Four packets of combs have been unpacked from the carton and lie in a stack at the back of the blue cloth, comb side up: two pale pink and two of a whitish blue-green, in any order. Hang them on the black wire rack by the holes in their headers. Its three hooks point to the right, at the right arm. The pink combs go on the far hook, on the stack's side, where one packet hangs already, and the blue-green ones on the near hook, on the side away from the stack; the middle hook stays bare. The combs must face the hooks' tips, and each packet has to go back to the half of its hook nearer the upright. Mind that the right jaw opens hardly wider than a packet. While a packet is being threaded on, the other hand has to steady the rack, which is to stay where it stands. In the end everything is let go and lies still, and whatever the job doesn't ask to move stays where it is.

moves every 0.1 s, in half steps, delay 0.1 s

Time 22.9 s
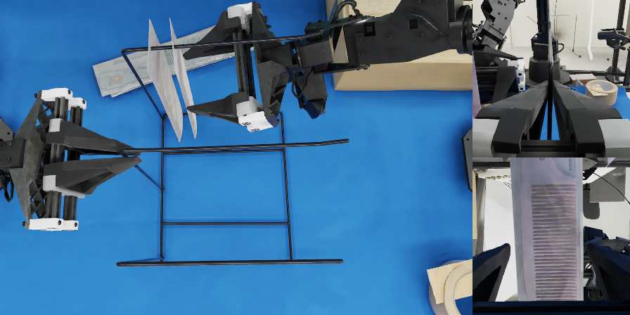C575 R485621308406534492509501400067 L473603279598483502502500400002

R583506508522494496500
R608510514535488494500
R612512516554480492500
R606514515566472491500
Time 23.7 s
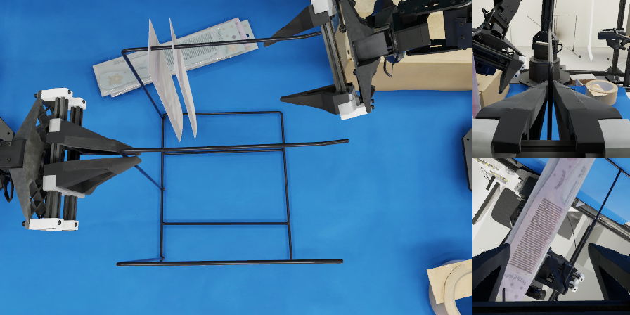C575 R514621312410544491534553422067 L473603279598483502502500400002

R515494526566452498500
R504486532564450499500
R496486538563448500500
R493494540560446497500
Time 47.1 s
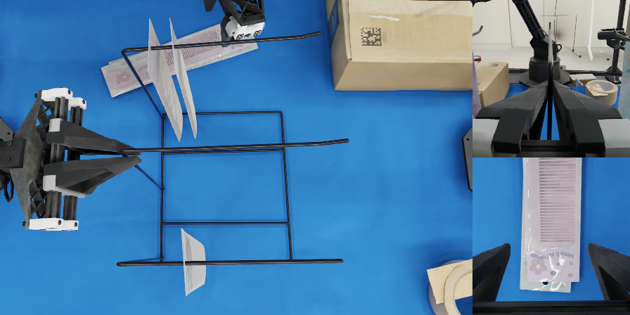C575 R493655349472595488462500592067 L473603279598483502502500400002

hold
R490504497
R484510495
R473518490
R465526486
R461532484
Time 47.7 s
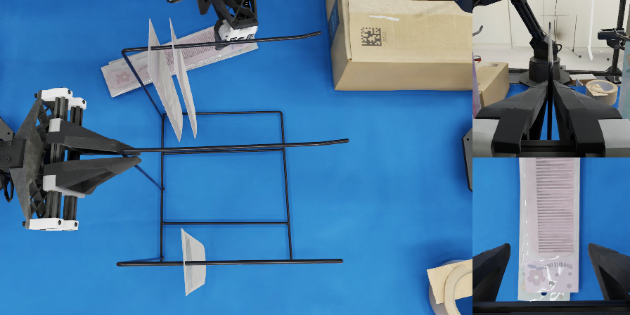C575 R489657348472595488463501593067 L473603279598483502502500400002

R459536486
R466532488
R470530490
R481522494
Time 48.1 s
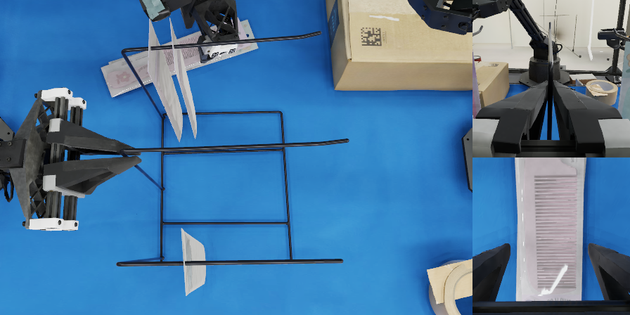C575 R483663345472595488462501593067 L473603279598483502502500400002

R486516498
R494506499
hold
hold
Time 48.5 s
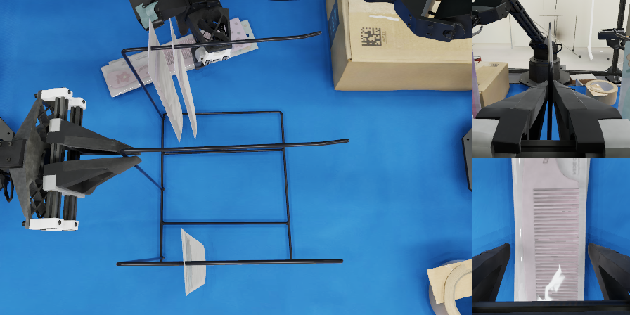C575 R480666344472595488462501593067 L473603279598483502502500400002

hold
hold
hold
R498496501
R498496501
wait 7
R500498500501502502481
R502500499500502500481
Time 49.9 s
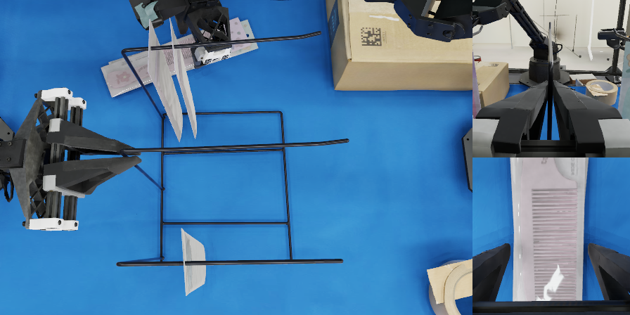C575 R480666345472595488462500593064 L473603279598483502502500400002

R502500499500500500487
R503500498500500500488
R503500498500500500488
hold
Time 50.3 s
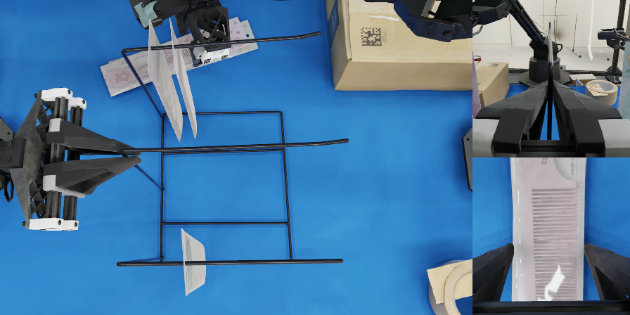C575 R480666345472595489463500593061 L473603279598483502502500400002

hold
hold
hold
hold
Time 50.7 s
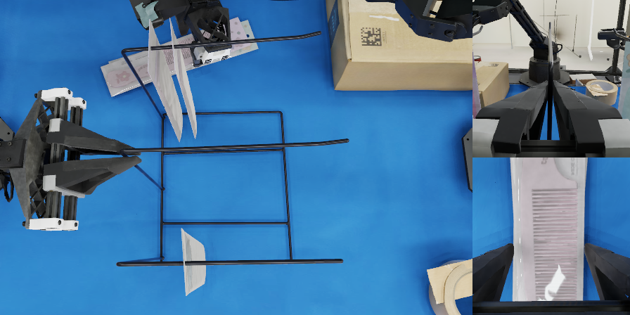C575 R480666345472595489463500593061 L473603279598483502502500400002

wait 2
R503476498494504499490
R508452494490510500490
R524428489477528500490
R539410488466544501490
